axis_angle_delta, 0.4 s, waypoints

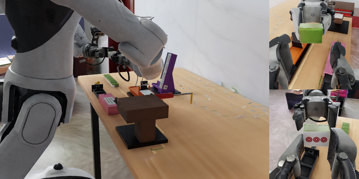R 262 153 205, -30 95 4, 95 30 1, 35. L 245 200 200, 31 -95 5, -95 -31 1, 53. Camera -75 -1043 442, 33 89 -31, 94 -34 0

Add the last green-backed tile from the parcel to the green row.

right rotation: -0.46 -0.88 -0.09 0.1; gripper: 0.0
left position: 0.8 -2.1 0.1; rotation: -0.82 -0.52 0.23 1.6; gripper: 5.4
